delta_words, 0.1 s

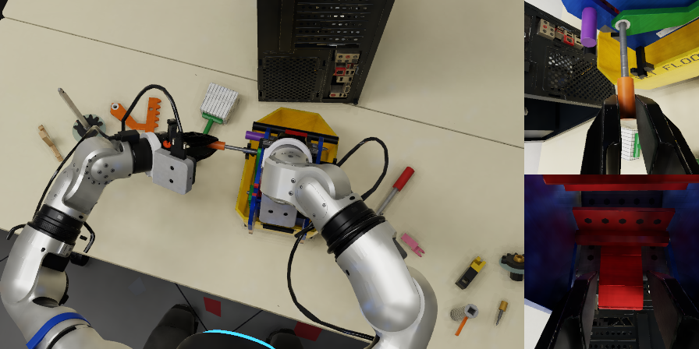R 44 750 298, 11 84 54, -98 1 19, 37. L -78 784 316, 84 44 32, -14 74 -66, 12. Camera 942, 0 95 32, 100 0 0

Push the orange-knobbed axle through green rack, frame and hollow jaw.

R right 0 open 7 L right 8 near 1 tipaway 0 close 12
